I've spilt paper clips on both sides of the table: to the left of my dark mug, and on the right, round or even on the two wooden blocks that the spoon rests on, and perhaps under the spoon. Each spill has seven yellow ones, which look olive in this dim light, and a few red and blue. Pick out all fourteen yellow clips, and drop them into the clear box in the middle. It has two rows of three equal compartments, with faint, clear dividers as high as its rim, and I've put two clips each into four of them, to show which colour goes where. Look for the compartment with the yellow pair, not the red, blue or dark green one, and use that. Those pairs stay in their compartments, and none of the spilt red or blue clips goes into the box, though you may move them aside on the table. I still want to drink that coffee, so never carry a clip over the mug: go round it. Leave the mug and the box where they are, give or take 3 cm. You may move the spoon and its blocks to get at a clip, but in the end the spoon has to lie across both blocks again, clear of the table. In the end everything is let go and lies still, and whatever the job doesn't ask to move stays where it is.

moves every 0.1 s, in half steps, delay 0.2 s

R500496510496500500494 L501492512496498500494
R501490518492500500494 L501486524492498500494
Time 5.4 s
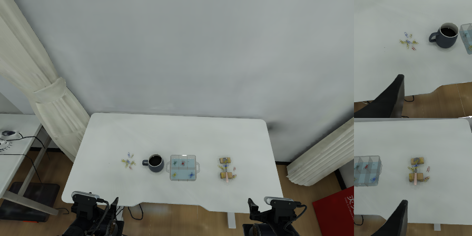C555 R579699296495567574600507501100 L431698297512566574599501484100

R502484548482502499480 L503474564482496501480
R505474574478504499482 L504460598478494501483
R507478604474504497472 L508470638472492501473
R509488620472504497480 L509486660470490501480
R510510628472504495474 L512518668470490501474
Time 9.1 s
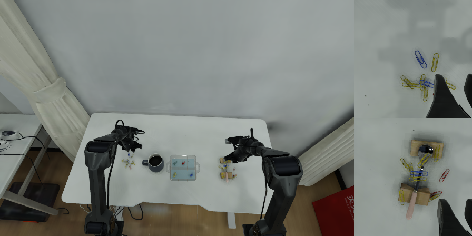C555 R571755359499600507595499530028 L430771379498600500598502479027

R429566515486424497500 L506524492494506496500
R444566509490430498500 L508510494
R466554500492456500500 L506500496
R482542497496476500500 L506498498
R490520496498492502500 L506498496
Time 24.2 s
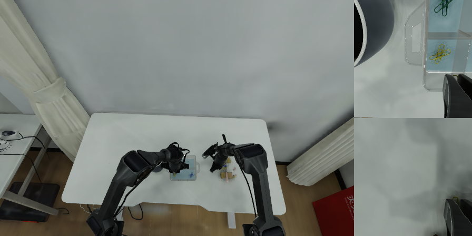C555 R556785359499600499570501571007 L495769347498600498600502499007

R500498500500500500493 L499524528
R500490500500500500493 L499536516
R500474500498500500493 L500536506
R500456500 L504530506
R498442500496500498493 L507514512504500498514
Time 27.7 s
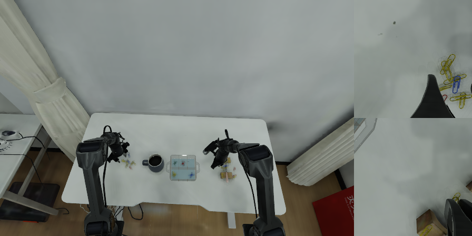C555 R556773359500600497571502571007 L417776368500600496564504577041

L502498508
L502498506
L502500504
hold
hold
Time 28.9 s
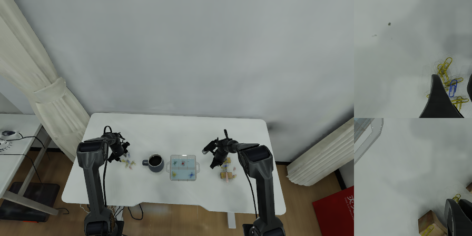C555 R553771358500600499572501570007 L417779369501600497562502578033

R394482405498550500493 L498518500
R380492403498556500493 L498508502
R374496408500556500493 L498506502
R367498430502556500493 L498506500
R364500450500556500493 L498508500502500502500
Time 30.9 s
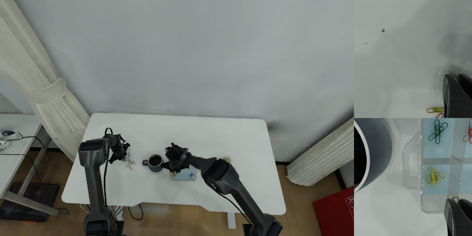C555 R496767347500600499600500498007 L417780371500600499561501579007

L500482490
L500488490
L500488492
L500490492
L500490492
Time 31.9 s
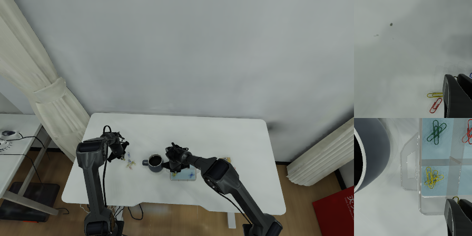C555 R496767347500600499600500498007 L417776370500600497561502579007

hold
R494504502
R486506507
R480512509
R478516509
R486530503
R492540500
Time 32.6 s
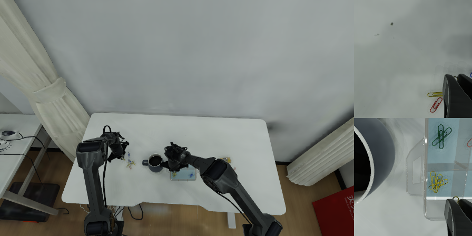C555 R494769350500600499600500498007 L417776369500600497561502579007

R496538496
R494532498
R490516502504502502514
R490506504504502504508
R488500503
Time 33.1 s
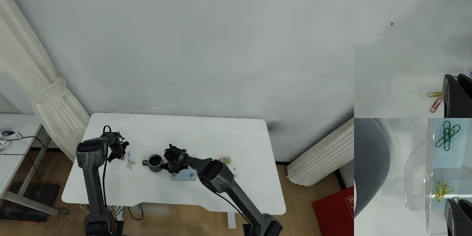C555 R495776349503600497600497498010 L417776369500600497561502579007

R490498502
R490498502
R492498500
R492498500
R496486500
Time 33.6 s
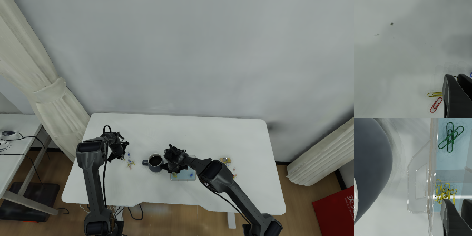C555 R494776349502600498600498498015 L417776369500600497561502579007

R498474500
R504458500
R510446500
R540452500498498498500
R570464503
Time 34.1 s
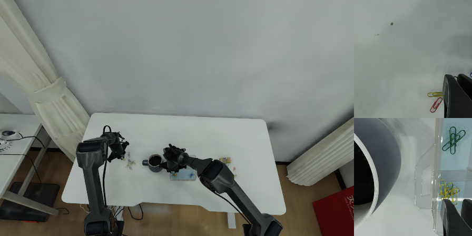C555 R492771350499600500600501498015 L417776369500600497561502579007

R611478511498494496500
R637484522500492498500
R653486529500490500500
R660484531502488502500
R661484529502486502537
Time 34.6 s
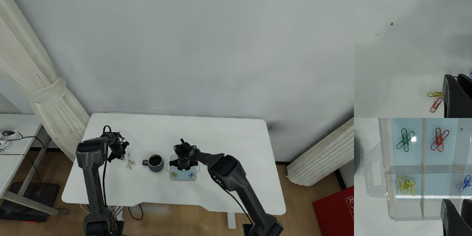C555 R513766351501600498600499499015 L417776369500600497561502579007

R659484527502486502537
R659484527502486500523
R659484525502486500500
R645488521500486500500
R631490518500488500500
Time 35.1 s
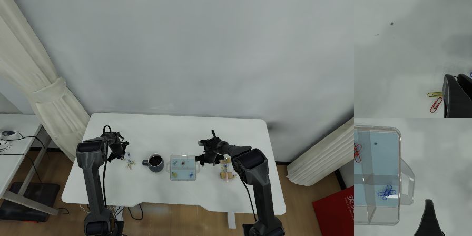C555 R546763357500600498600500506052 L417776369500600497561502579007

R595504512500490500500
R566518505500492500500
R534528500500494500500
R516538495
R508530492
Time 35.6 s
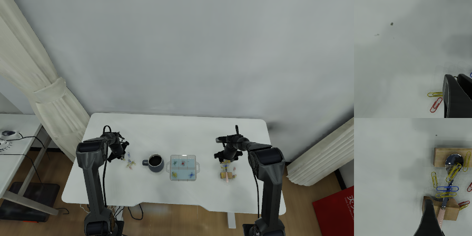C555 R565763361499600500599501511052 L417776369500600497561502579007

R508520492
R508510492
R508508492
R508508492
R508508492
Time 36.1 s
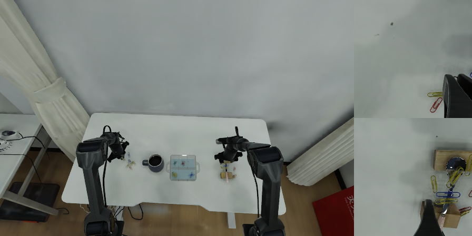C555 R565766361499600500599501512052 L417776369500600497561502579007

R506506494
R502504496
hold
hold
hold
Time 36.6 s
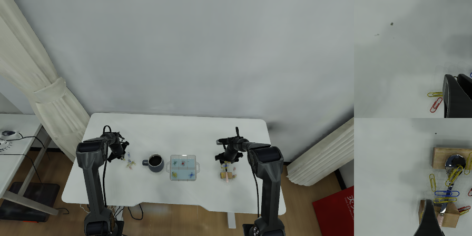C555 R566767360499600498599501512052 L417776369500600497561502579007

hold
R500516500500494500492
R500532500500490500492
R500542500502490500495
R500544500502492500500
R500530502
R500518504
R500508504
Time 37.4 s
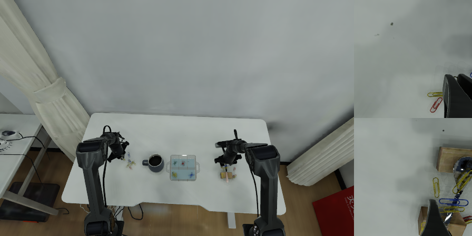C555 R566775359499600498599501517044 L417776369500600497561502579007

R500504504
R500504504
R500506506
R500508504
R500510504
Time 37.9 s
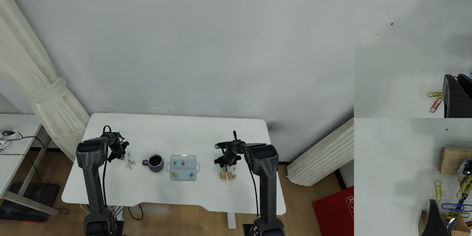C555 R566776359499600498598501517044 L417776369500600497561502579007

R500506506
R500502506
R500500506
R500498508
R500498506
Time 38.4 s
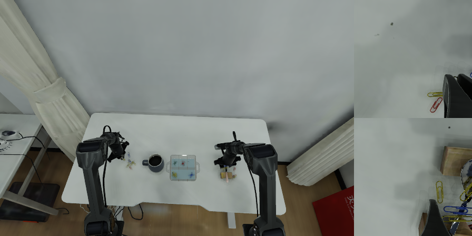C555 R566778359499600498598501518044 L417776369500600497561502579007

R500498506
R500498506
R500498506
R500498506
R500498506
R500498504
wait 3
R500500500500502500460 L508494494
R500500500500502500460 L516488489
R500500500500502500470 L539474470500512500494
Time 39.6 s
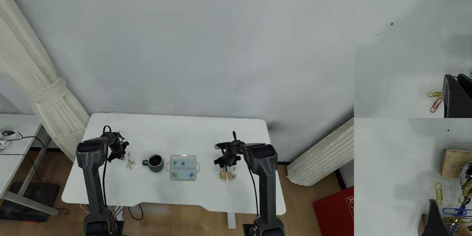C555 R566778359499600499598501518031 L417776369500600497561502579007

R500500500500500500470 L562462457500522500494
R500492500500500500470 L584462446502532500494
R500482500 L593468442502538500494
R500460500 L607482433504542500494
R500440500 L617492425504546500494
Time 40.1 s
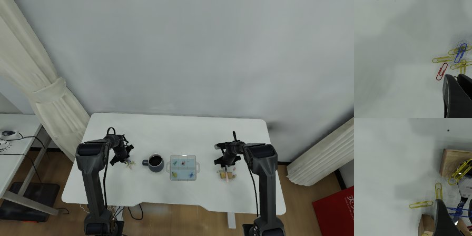C555 R566777359499600499598501518031 L428769359500600495571503570007

R500442498 L629498422504548500494
R502454492 L635500424504548500494
R502474490 L637500440504546500494
R500486490 L638500454504544500494
R500492490 L641500486504544500494
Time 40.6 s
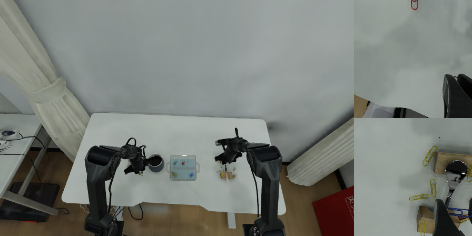C555 R566768361499600501598501518031 L454767342499600495591503541007

R500494490 L647502511504544500494
R500494492 L646504537502544500494
R500494492 L640506548500544502494
R500496492 L614512545498536502494
R500498494 L592516536498528502494
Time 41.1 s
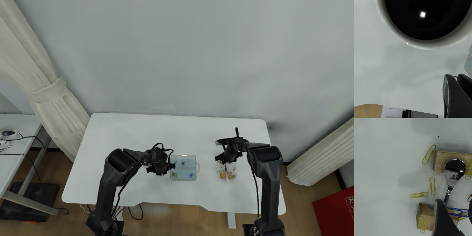C555 R566768361499600500598501518031 L484767346499600499599501512007

R500500494 L555534520496516502494
R500500494 L530548509496508502494
R500502496 L514552499
L510548498
L510532500500500498514
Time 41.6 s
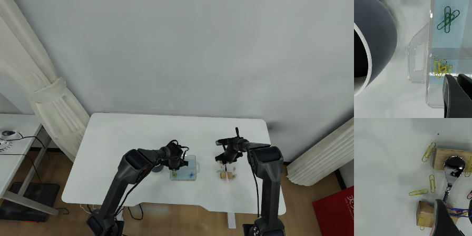C555 R566768360499600499598501518031 L494773350497600498600503499007

L512518503502500498508
L514510505
L512508505
L512508503
L512508503
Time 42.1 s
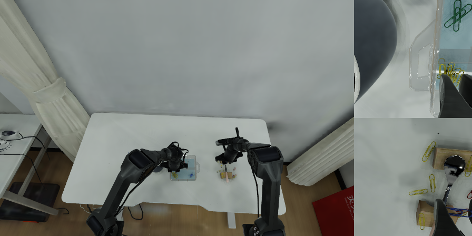C555 R566768360499600499598501518031 L494776350496600497600504499015

L510506502
L508502502
L504500502
L502486500
L500474500
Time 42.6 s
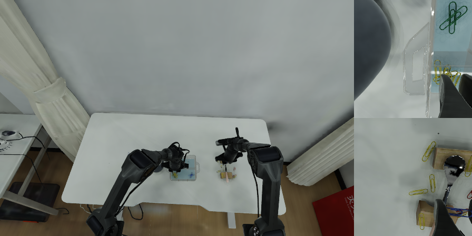C555 R566768360499600499598501518031 L495777350497600497600503498015

L494458496
L492442496
L459452480500506500500
L428468463498512502500
L386486449496522502500
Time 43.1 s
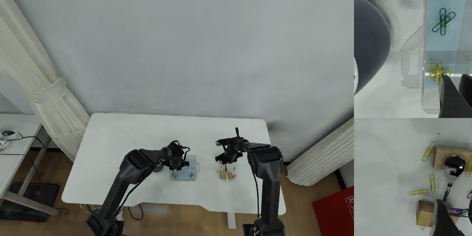C555 R566768360499600499598501518031 L495770351498600499600502498015

L362492448498530500500
L344494465500532500500
L341494481502534498500
L343492515504536498515
L344492541504538500515
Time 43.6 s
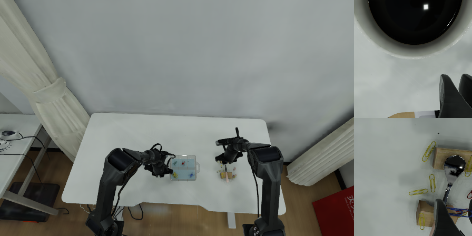C555 R566768360499600499598501518031 L468768341497600496598502480015

L345494559502540500508
L343494565500540500500
L353498565500538500500
L363504560498536500500
L396522537496528500500
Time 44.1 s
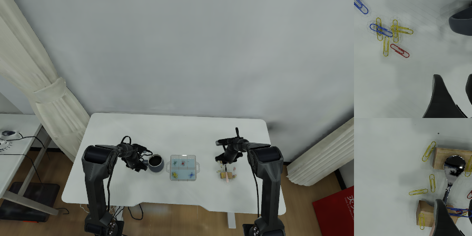C555 R566768360499600499598501518031 L437767354499600500589501455030

L427534519494522500500
L462540504494512498500
L484542499496506498500
L494528496
L496512498
